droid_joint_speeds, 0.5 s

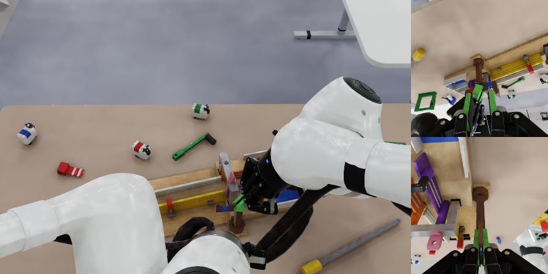R joints 17 -7 20 -136 42 135 89, 380 -30 112, -9 48 -87, -98 -19 0, 6. L joints -53 -28 -12 -147 31 137 111, 266 8 184, 53 -12 -84, 22 98 0, 27. Camera -13 47 836, 62 -1 -79, -2 -100 0

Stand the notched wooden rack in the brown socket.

[-0.01, 0.00, 0.01, 0.01, -0.02, -0.02, 0.02, 0.79, 0.00, 0.00, 0.00, 0.00, 0.00, 0.00, 0.00, 0.70]
